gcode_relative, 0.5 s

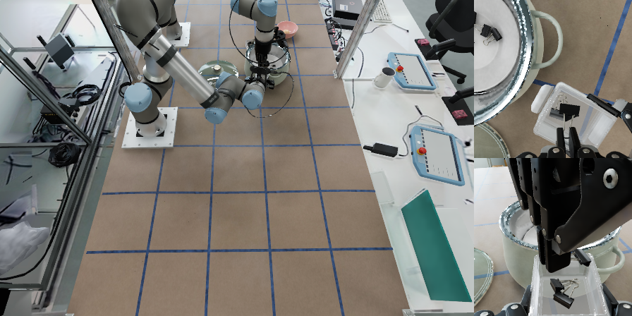R 549 -188 148, 20 87 -46, 97 -22 0, 64. L 543 -171 189, 0 0 -100, 28 -96 0, 9. Camera 429 -1113 1015, 0 48 -88, 100 0 0

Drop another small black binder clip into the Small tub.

T1 G91 G1 X0.0 Y0.0 Z0.0 A0.0 B0.0 C0.0 S24.2
T2 G91 G1 X0.5 Y1.0 Z0.5 A0.0 B0.0 C0.2 S0.0
